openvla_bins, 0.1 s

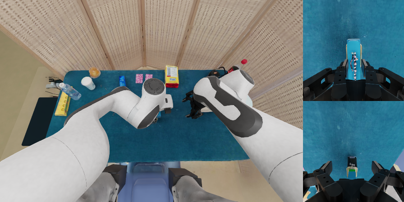R 196 43 680, -41 39 83, 12 92 -37, 83. L 5 72 688, -1 37 93, 11 93 -36, 28. Camera 853, 1 -37 -93

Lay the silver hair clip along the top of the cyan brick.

128 128 128 128 128 128 248 128 128 128 128 128 128 85
